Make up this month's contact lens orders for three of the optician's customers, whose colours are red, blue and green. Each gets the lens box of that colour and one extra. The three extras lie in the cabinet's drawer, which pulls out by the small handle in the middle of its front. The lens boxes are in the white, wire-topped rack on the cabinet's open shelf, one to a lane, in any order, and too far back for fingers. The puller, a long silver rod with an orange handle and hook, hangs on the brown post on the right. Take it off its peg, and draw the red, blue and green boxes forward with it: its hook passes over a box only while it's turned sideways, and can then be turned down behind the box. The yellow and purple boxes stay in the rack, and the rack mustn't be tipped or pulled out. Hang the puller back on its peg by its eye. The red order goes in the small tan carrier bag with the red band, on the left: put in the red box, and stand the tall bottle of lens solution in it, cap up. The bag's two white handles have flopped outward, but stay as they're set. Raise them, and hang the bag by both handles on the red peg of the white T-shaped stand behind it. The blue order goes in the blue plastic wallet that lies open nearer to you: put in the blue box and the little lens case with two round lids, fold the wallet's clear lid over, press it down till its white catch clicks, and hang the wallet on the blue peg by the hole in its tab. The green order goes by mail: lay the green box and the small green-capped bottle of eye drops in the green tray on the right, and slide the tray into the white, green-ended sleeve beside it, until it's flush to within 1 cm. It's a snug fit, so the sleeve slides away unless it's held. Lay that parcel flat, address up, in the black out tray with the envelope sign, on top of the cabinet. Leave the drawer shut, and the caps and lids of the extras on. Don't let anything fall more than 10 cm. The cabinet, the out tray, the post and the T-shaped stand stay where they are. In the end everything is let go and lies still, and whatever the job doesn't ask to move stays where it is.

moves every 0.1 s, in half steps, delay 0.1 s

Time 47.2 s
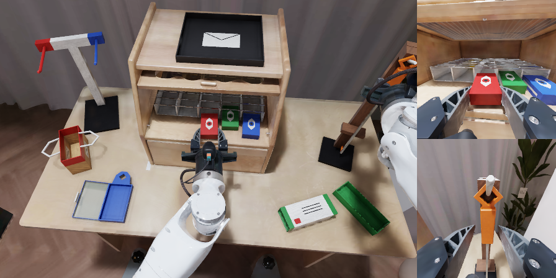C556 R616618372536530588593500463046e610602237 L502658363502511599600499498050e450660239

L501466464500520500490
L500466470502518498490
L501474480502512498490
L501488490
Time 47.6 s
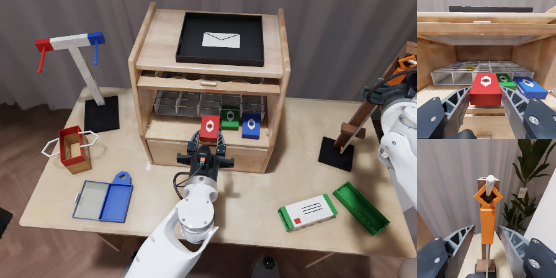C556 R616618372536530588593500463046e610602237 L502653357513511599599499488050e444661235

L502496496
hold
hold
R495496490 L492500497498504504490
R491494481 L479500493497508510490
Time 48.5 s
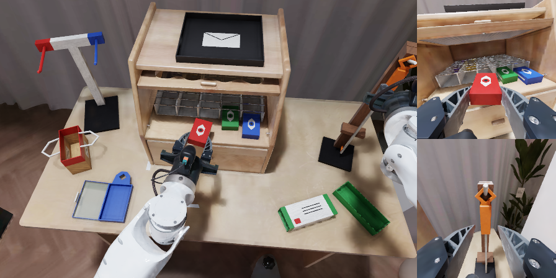C556 R613615363536530588592500462046e611595230 L493652353525521594595512472050e428660234

R489496487 L433488485490524527490
R494498496 L431484485492522527490
L429482487492522527490
L431484487492522527490
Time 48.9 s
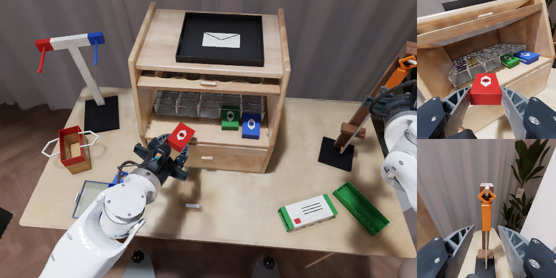C556 R612614361536530588593500462046e612591228 L479652349536535586584527453050e407652236

L429482487494518528490
L431482485494518530490
L433478487496516532490
L433474489496512534490
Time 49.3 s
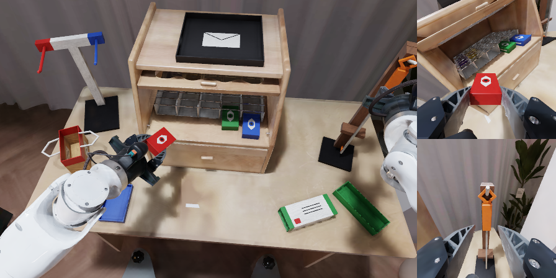C556 R611614361536530588593500462046e612591228 L465650345539549578569540440050e389637239

L435478490494510532490
L436482496494508530490e449408512
L434494505490504527490e461416515
L433506513488500525490
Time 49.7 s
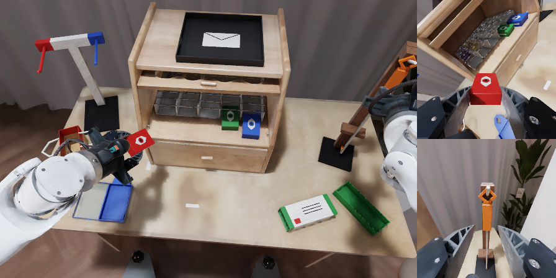C556 R611614361536530588593500462046e612591228 L451647344532562572554551433050e377620241

L433514519485498521490
L433516523483496519490
L432518527483496519490
L434518527483496519490
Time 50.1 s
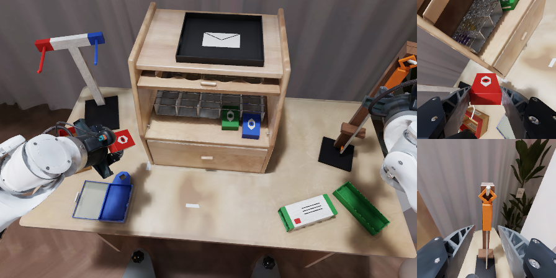C556 R611614361536530588593500462046e612591228 L438650347521574564546550427050e374611246

L432518525483494519490
L434518525483494517490
L436520525483496517490
L436520525483496517490
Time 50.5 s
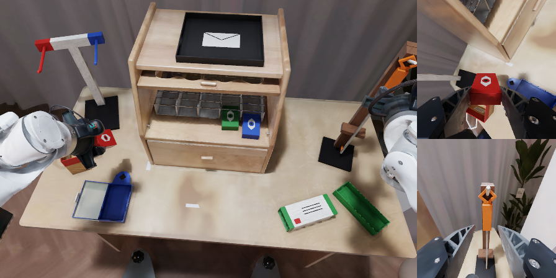C556 R611614361536530588593500462046e612591228 L424654352508584554541547422050e375608252

L436520525481496517490
L436518525481496517490
L436518525483496517490
L436520525483496519490
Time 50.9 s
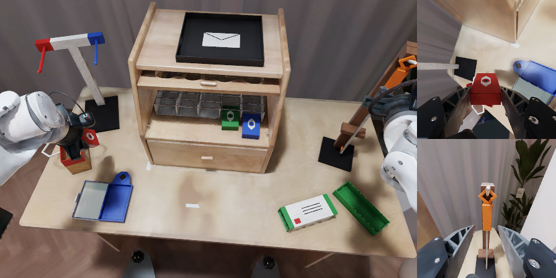C556 R611614361536530588593500462046e612591228 L410658356495590543537541417050e377606259

L438520524483496519490
L445516522485496515490
L461510515491496509490
L469508510493498509490
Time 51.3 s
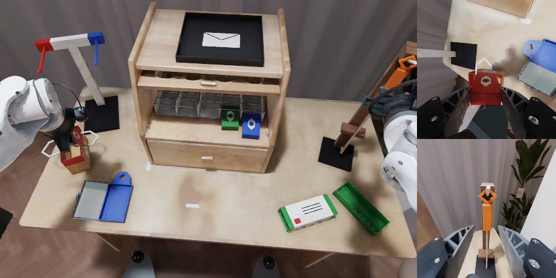C556 R611614361536530588593500462046e612591228 L398661361483593532534536413050e381605267

L469508510491498509490
L473508510492498507490
L477506510494498506490e507482516
L482504507494498506490e505480516
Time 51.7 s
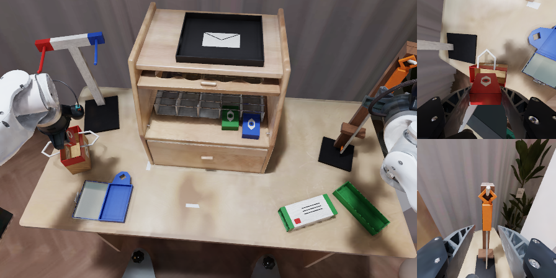C556 R611614361536530588593500462046e612591228 L393663362478594526534533412050e383605270

L486502507
L490504505496500504490
L488502505
L486502505496500504490
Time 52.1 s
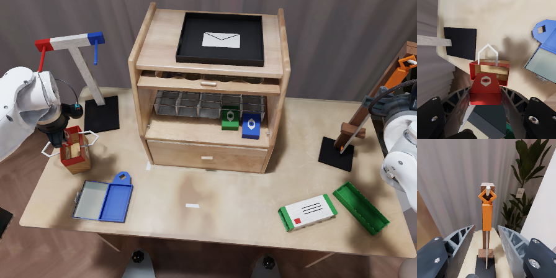C556 R611614361536530588593500462046e612591228 L390664363475594524533531411050e384602273

L484502505
L494502504e503486508
Le500484504
L494498500
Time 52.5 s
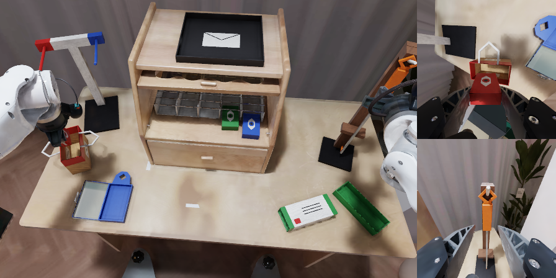C556 R611614361536530588593500462046e612591228 L388664364474594522533530410050e385601274

L496498500
hold
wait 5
L498514504
L499526508
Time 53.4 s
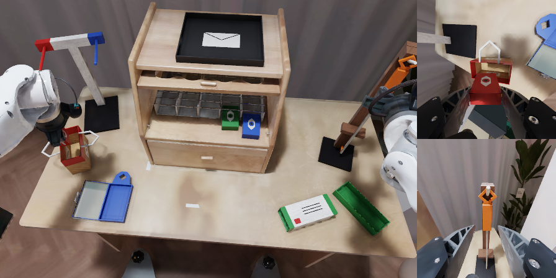C556 R611614361536530588593500462046e612591228 L388664364473594522533531411050e385601274

L501546512
L499556516
L497562516
L497558516
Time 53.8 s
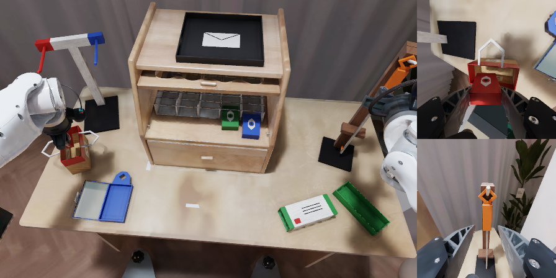C556 R611614361536530588593500462046e612591228 L387673367473594523533531411050e388604276

L499536508
L498532506
L501534512
L503536508
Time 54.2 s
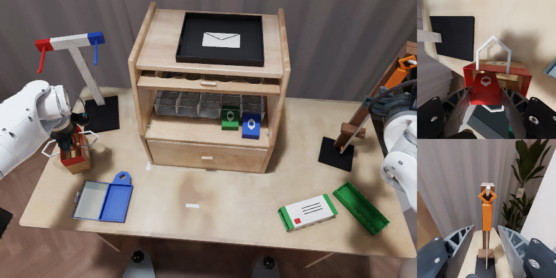C556 R611614361536530588593500462046e612591228 L386681370473594523533531411050e391607279

L500524506
L500522504
L502520506
L504518504
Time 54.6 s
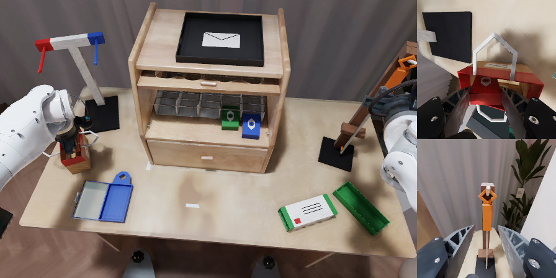C556 R611614361536530588593500462046e612591228 L385686371473594522533531411050e393610280

L502516504
L502516504
L504514504
L504514504
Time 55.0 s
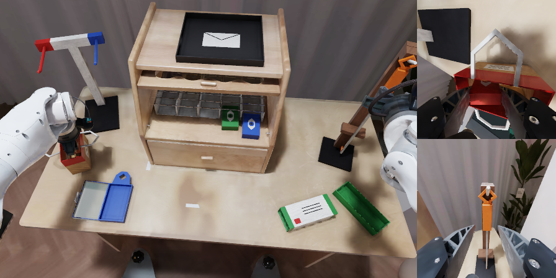C556 R611614361536530588593500462046e612591228 L385689372473594522533531411050e395611281

L504510502500500498514
L504506500498500498513
L504502500498500498509
L506500500
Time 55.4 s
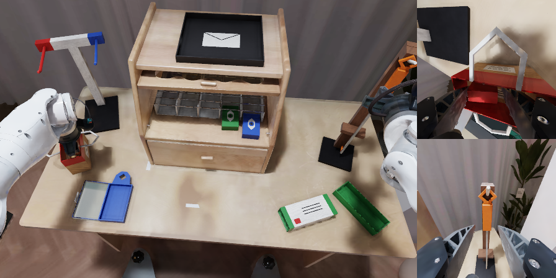C556 R611614361536530588593500462046e612591228 L384691372473594522533530411061e396612282

L506500500
L506502500
L504502500
hold
hold
